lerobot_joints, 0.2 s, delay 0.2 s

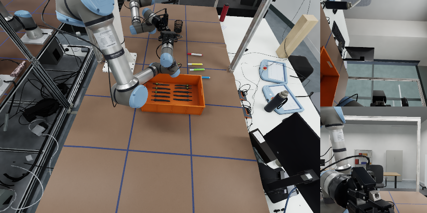R joints 37 -59 83 26 114 26, 407 -47 343, 1 100 -1, 100 -1 0, 20. L joints -15 -121 -97 -182 -63 -104, 408 -26 341, 61 -80 0, 0 0 100, 20. Camera 394 -1140 1009, -1 56 -83, 100 6 3
{"right_j1.pos": 36.9, "right_j2.pos": -59.2, "right_j3.pos": 83.1, "right_j4.pos": 26.3, "right_j5.pos": 114.0, "right_j6.pos": 25.5, "right_grip.pos": 23, "left_j1.pos": -15.5, "left_j2.pos": -121.2, "left_j3.pos": -96.5, "left_j4.pos": -181.7, "left_j5.pos": -63.3, "left_j6.pos": -103.5, "left_grip.pos": 22}

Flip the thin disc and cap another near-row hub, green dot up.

{"right_j1.pos": 40.4, "right_j2.pos": -65.7, "right_j3.pos": 89.9, "right_j4.pos": 20.2, "right_j5.pos": 119.4, "right_j6.pos": 25.0, "right_grip.pos": 1, "left_j1.pos": -15.3, "left_j2.pos": -117.7, "left_j3.pos": -99.4, "left_j4.pos": -180.0, "left_j5.pos": -63.6, "left_j6.pos": -102.8, "left_grip.pos": 35}
